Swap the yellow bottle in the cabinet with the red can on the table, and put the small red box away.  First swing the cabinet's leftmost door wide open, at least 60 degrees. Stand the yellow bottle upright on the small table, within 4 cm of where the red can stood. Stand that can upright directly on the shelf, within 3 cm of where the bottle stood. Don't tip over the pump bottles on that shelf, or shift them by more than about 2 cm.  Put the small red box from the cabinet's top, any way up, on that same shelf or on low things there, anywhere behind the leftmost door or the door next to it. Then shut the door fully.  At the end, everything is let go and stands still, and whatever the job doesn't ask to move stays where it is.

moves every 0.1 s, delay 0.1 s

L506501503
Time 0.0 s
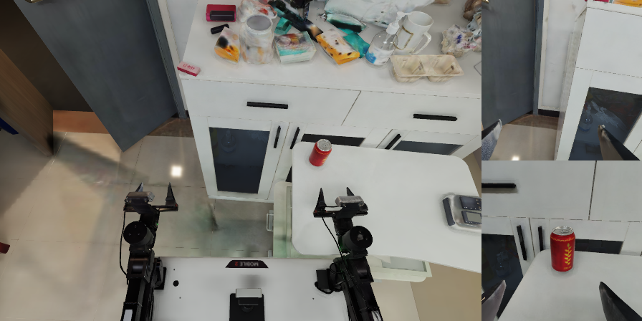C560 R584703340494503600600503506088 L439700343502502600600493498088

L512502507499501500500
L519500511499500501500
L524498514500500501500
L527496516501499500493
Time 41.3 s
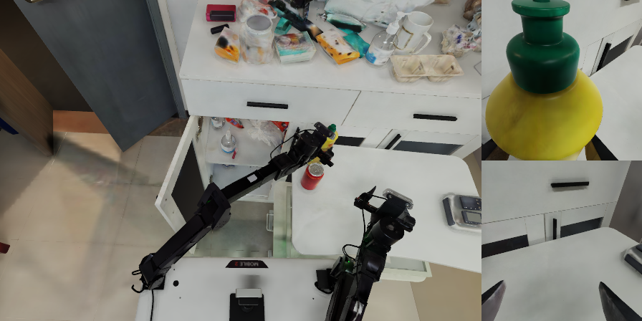C560 R622692330552517583585500447087 L584701385570537561565502424060

R501489501503500498500 L501498499
R501490501503500498500 L501498500
R500490502503500499500 L501498500
R500489502504500499500 L501498500500501499528
R501489501504500498500 L501498499500501499528
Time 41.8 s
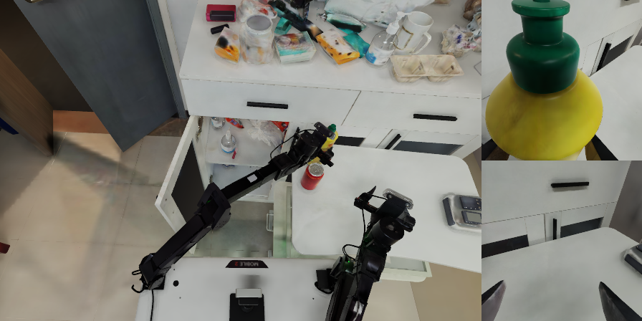C560 R622693330552518584585500447087 L584701385570537561565502424068

R501489501504500498500 L501498499500501499519
R500489501504500498500 L501498500
R500489501504500498500 L501497500
R501489501503500498500 L501497500
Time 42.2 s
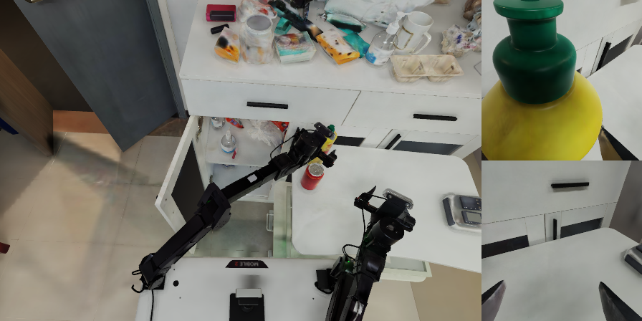C560 R622692330552517584585500447087 L584701385570537561565502424087

R501490501503500498500 L501497500
R501490501503500498500 L496496495
R500490501504500499500 L491495491
R500490501504500499500 L484489486
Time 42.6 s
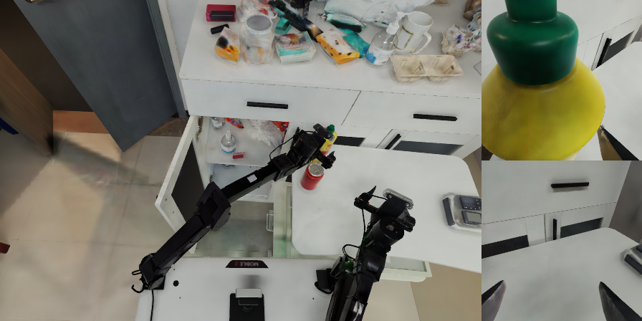C560 R622692330552517584585500447087 L582705383569540560565502424087

R500490501503500498500 L480480482502500497500
R501490501503500498500 L476480474502501498500
R501490501503500499500 L474484469501502499500
R501490501503500499500 L472490461498506501500
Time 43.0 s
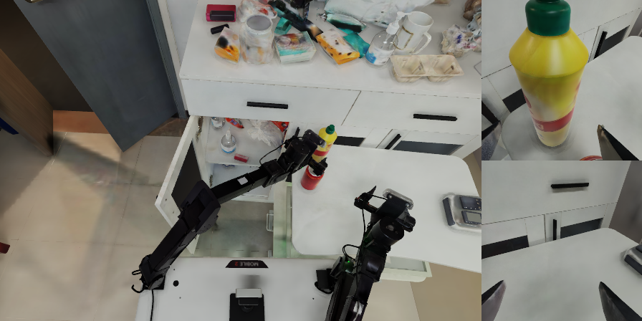C560 R622692330552517584585500447087 L572701373570541559564502423087

R500490502503499498500 L472495456497509503500
R500490502503499498500 L476497456496511504500
R500489502504500499500 L481500458496512505500
R500489501504500498500 L485502467497510505500
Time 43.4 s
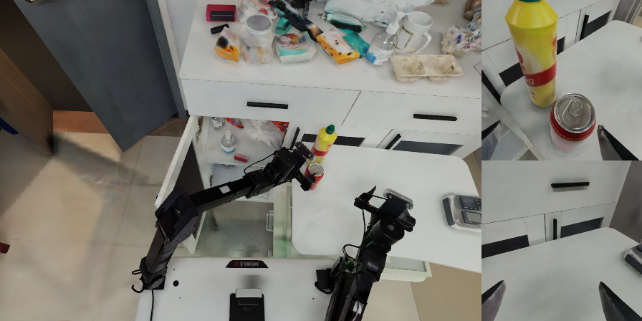C560 R622693330552517584585500447087 L562701357573548548555500416087

R501489501504500498500 L488503474498507504500
R501489501503500498500 L494501486499504502500
R500490502503500498500 L498499493
R500490501503500498500 L500498497
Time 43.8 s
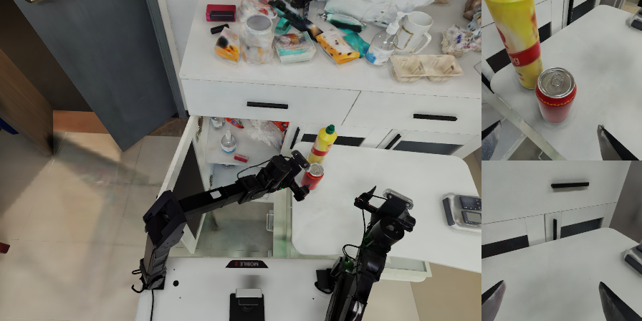C560 R622692330552517584585500447087 L559702351574552543550500413087

R501489501504500499500 L500497498
R501489501504500499500 L500497498
R500489501503500498500 L500497498
R500490501503500498500 L500497498
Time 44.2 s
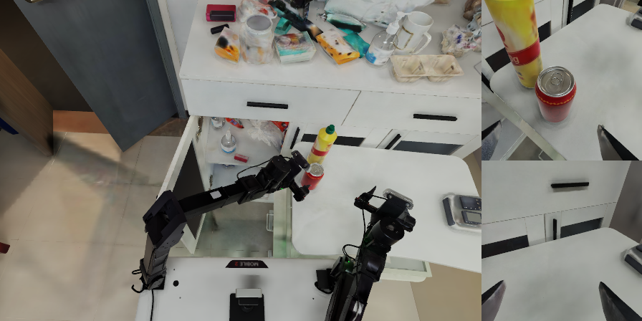C560 R622692330552517584585500447087 L559702351574552543550500413087

R501490501503500498500 L500497498
R501490501503500498500 L500497498
R500490501504500499500 L501497499
R500490501504500499500
R501490501503500498500
R501490501503500498500
R500490502503500498500
R500490502503500499500 L509504504499500502500
R501490501503500499500 L517509508497500505500
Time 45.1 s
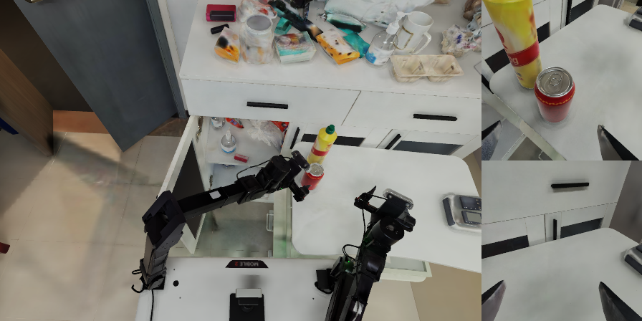C560 R622692330552517584585500447087 L560700352574552542549500413087

R501489501504500498500 L523519512496500508500
R500489501504500498500 L525527514495500510500
R500489501504500498500 L524528514496500507500
R501490501503500498500 L522527513498500505500
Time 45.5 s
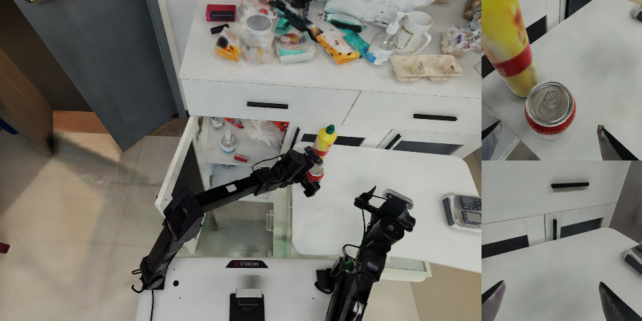C560 R622692330552517584585500447087 L570707357570560539548500413087

R501490501503500498500 L518522511
R501490501503500499500 L514517509
R500490502503500499500 L507510505
R500490502503500499500 L502505502
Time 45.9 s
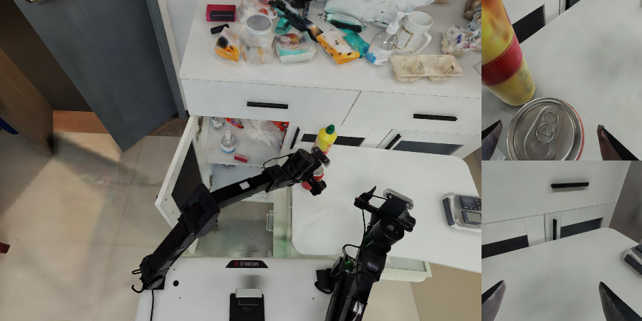C560 R622693330552517583585500447088 L576713360569562538548500412087

R501489501504500498500 L500502501500499500466
R501489500504500498500 L500503501500499500466
R500489501504500498500 L500503501500499500479
R500490502503499498500 L500503500499499500488
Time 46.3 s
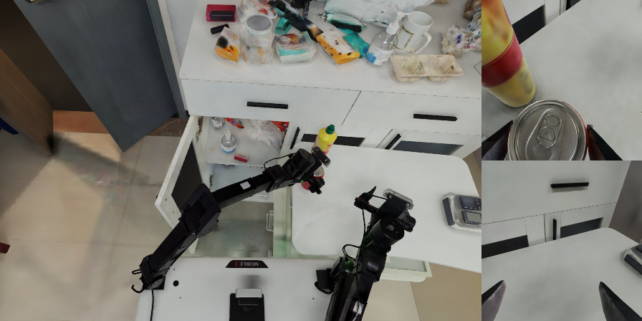C560 R622692330552517584585500447088 L576713360569561539548501413066

R501490501503500498500 L500503500499499500488
R500490502503500498500 L500503500500500500488
R500489501504500498500 L500503500
R501489501504500499500 L501503500
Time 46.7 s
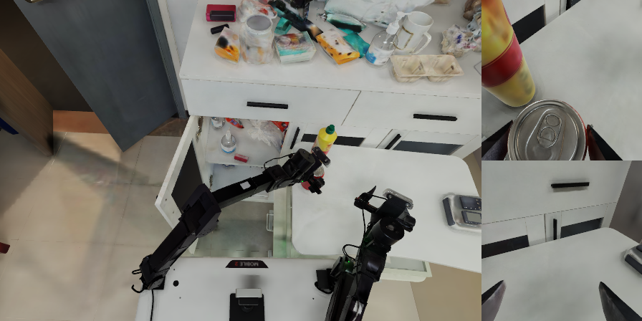C560 R622692330552517584585500447088 L576713360569561539548501413066

R501490501503500499500 L500503500
R500490502503500498500 L500503500
R500490501503500498500 L500503500
R501489501504500498500 L500503500
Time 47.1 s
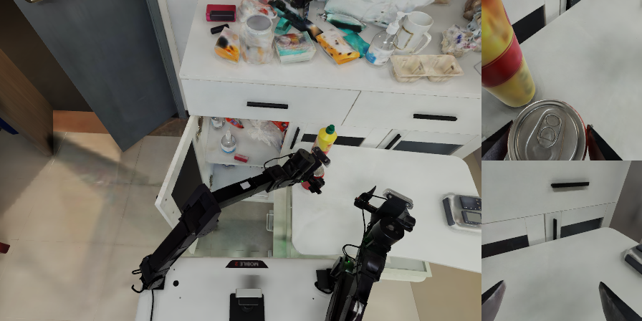C560 R622692330552517584585500447088 L576713360569561539548501413066

R501489501504500498500 L500503500
R500489501504500498500 L500503500
R500490501503500499500 L500503500
R501490501503500499500 L500503500
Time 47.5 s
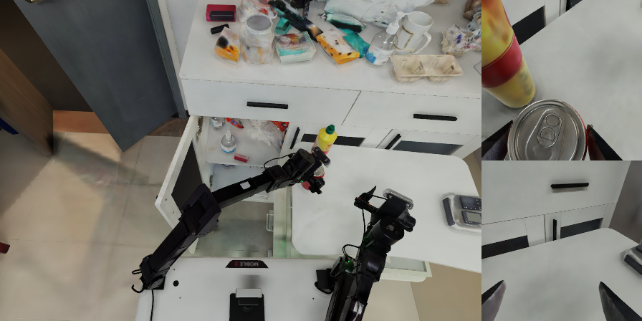C560 R622692330552517584585500447088 L576713360569561539548501413066

R501490501503500499500 L500503500
R500489502503499498500 L500503500
R500489502503499498500 L500503500
R500489501504500498500 L500503500
R500489501504500498500 L500502500
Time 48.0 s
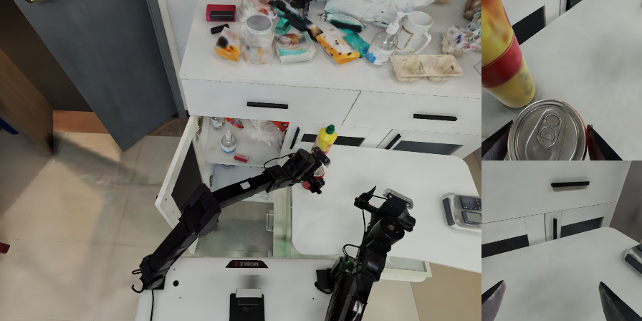C560 R622692330552517584585500447088 L576713360569561539548501413066

R501489501504500498500 L500502500
R501489501503500498500 L500502500
R500489501503500498500 L500502500
R500490502503500498500 L501497501500500500490
R501490501503500498500 L502492501501500498490
R501490501504500499500 L498477500502499497490
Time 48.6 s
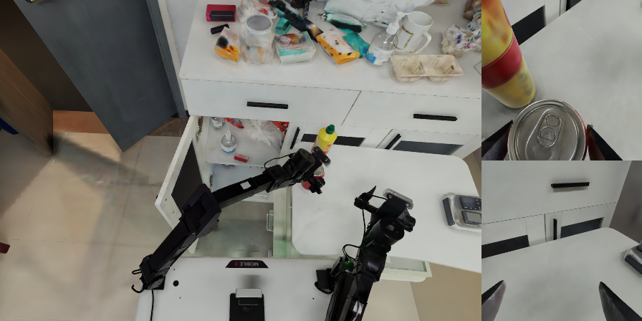C560 R622692330552517584585500447088 L576713361569561539548501413066

R500489501504500499500 L494461499503499496490
R500489501503500498500 L476457503503494495490
R500490501503500498500 L462453510505489492490
R501490501503500498500 L449461520506483490490
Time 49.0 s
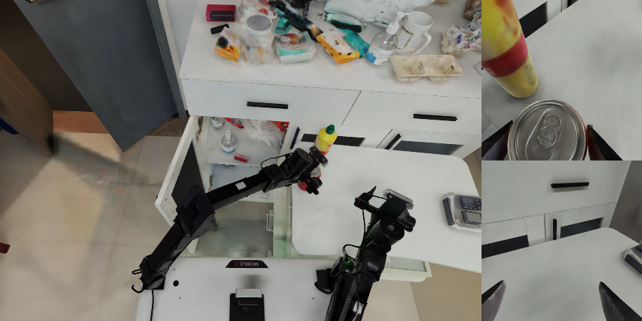C560 R622692330552517584585500447088 L568708358567563540551500414066

R501490501504500498500 L441470529508479489490
R500489501504500498500 L438484534508476490490
R500489501504500499500 L441491534508475491490
R501489501503500499500 L448502536507474491490
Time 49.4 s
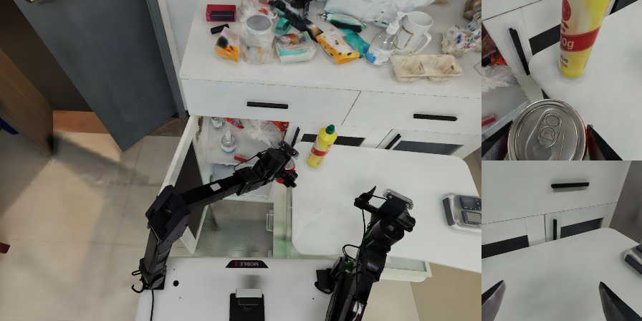C560 R622692330552517584585500447088 L543710368554559560574502432066

R501490501503500498500 L454510535507475491490
R500490501503500498500 L460519537507475492490
R500489501503500498500 L465525539507475493490
R501490501503500499500 L466531539506475494490
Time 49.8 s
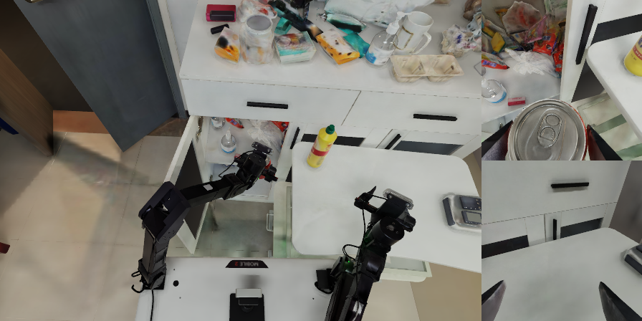C560 R622692330552517584585500447088 L526725379535556575590502457066

R501490501503500499500 L466533538505475495490
R500490501503500498500 L465532538506475495490
R500489501504500498500 L465531538507475495490
R500489501504500498500 L465529540507475495490
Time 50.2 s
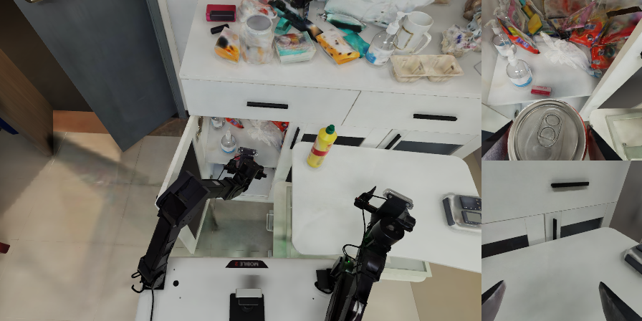C560 R622692330552517584585500447088 L515744389515557580598502480066

R500490501503500499500 L465527542507474495490
R501490501503500499500 L465524543507474496490
R501490501503500498500 L464524543507475497490
R500489502503500498500 L464521544507476498490
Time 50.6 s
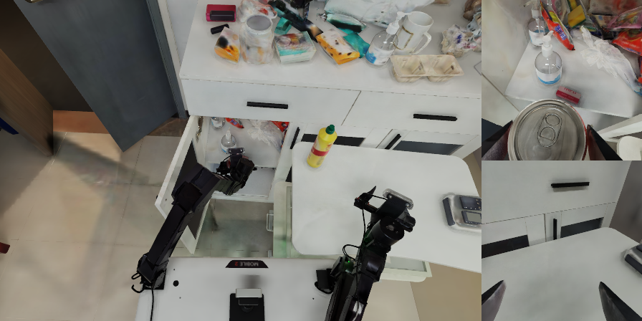C560 R622692330552517584585500447088 L501763404490556582599500512066

R500489502504500498500 L463519544506476499490
R501489501504500498500 L464514544505477499490
R501489501504500498500 L465511543505479500490
R500489501504500498500 L468505540505484501490
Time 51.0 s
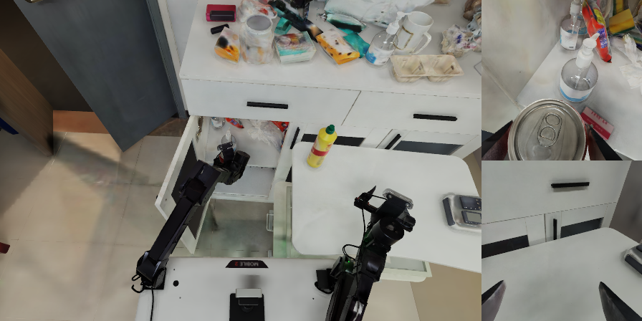C560 R622692330552517584585500447088 L490774419473555579594499533066

R500489501504500498500 L470500537504488501490
R501490501503500499500 L474493535505492501490
R501490501503500499500 L477489533505495501490
R500490501503500498500 L482491529505497501490
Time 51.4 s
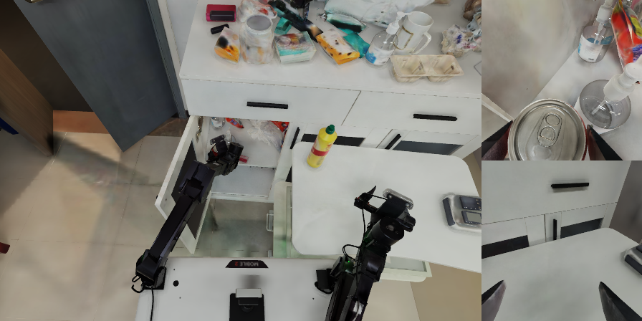C560 R622692330552517584585500447088 L479780433464555575590499544066

R500489501503500498500 L486495525504498501490
R501489501503500498500 L491499516503498501490
R501490501503500499500 L494500510503498501490
R500490501504500499500 L498501507503498501490
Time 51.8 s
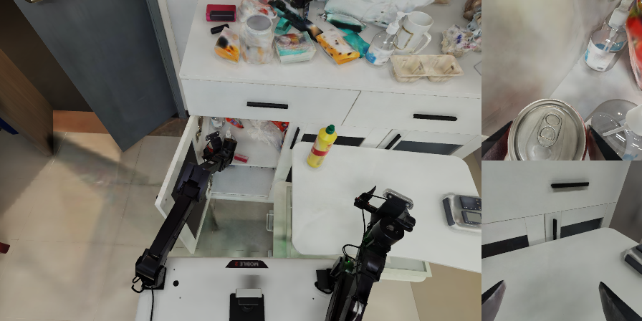C560 R622692330552517584585500447088 L475784437463555575589499545066

R500489501504500498500 L498501506503498501490
R500489501503500498500 L497500504502499501490
R501490501503500498500 L496502500500499502490
R501490501503500499500 L496501499
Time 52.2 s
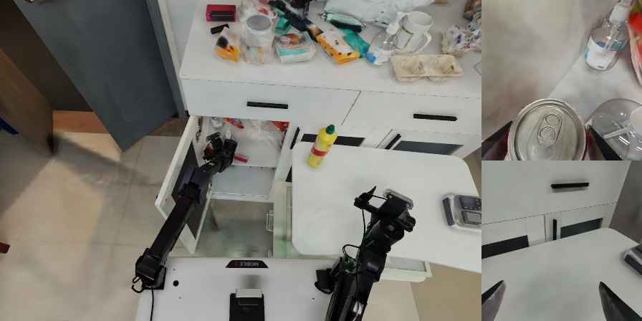C560 R622692330552517584585500447088 L475786439463554576589499545066

R501490501503500499500 L496501499
R500490502503500499500 L496501499
R500489502503499498500 L497501499
R500489501504500498500 L496501499
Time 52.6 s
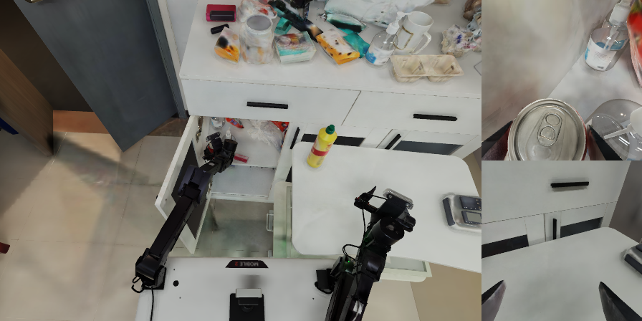C560 R622693330552518583585500447088 L475786439462554576589499545066

R500489501504500498500 L496501499
R501489501504500498500 L497501499
R501489501503500498500 L496501498
R500490501503500498500 L496501499
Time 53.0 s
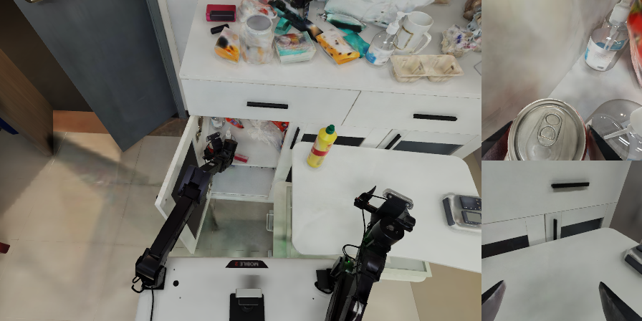C560 R622692330552517584585500447088 L475786439462553576589499545066

R500490501503500499500 L497501499
R501490501503500499500 L497502498
R501490501503500498500 L497501498
R500489501504500498500 L496501499
R500489501504500498500 L496501499
R501489501504500498500 L497502498
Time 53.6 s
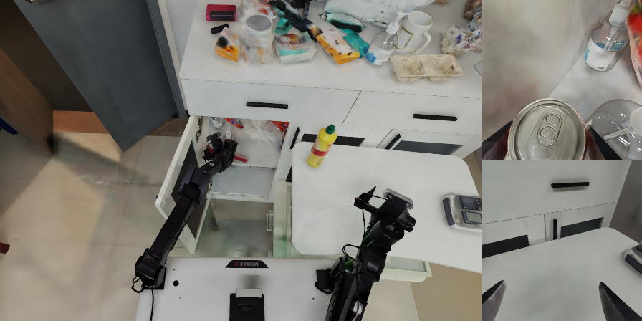C560 R622692330552517584585500447088 L475786439462553576589499545066

R501490501503500498500 L497502498
R500490502503500499500 L497501499
R500490502503500499500 L496501499499499501514
R501489501504500498500 L496502499499499501511
R501489501504500498500 L497501499499499501507
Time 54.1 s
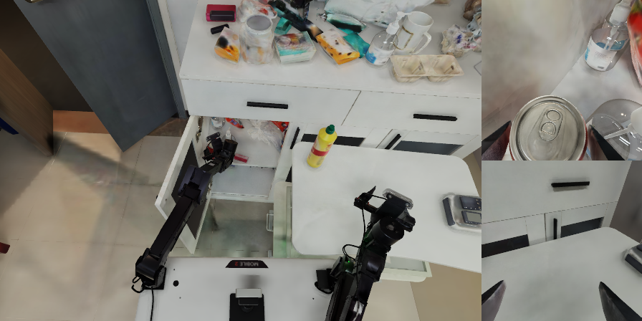C560 R622693330552518584585500447088 L475787439462553575589499545072

R500489501504500498500 L498498500
R500489501503500498500 L498496501
R501489501503500498500 L497496501
R501490501503500499500 L503489491
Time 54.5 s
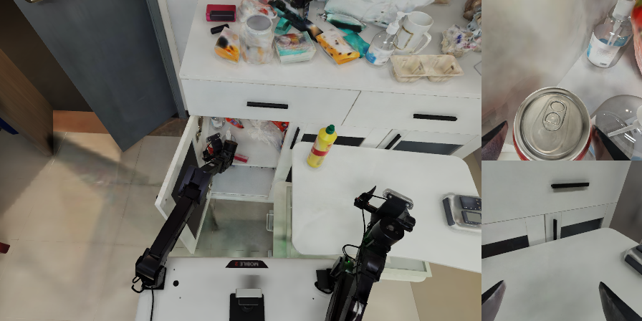C560 R622692330552517584585500447088 L475788438462554575589500545076

R501490501503500499500 L509482481
R500489501504500498500 L516469475502501499500
R500489501504500498500 L519459473504501498500
R501489501503500498500 L516450473504505498493
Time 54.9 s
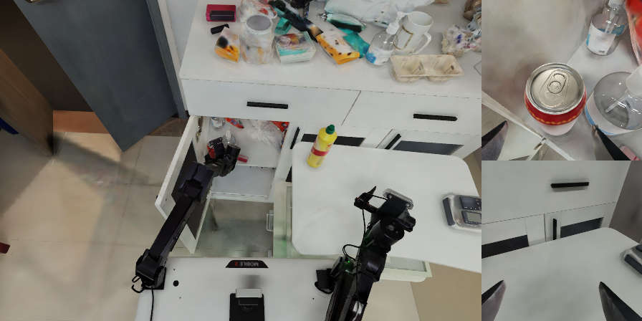C560 R622692330552517584585500447088 L479784428464557574590502543076

R501490501503500498500 L512446472503508499493
R500490502503500499500 L511439472501513499488
R500489502504500499500 L511435470500516499491
R501489501504500498500 L512433468500518499487
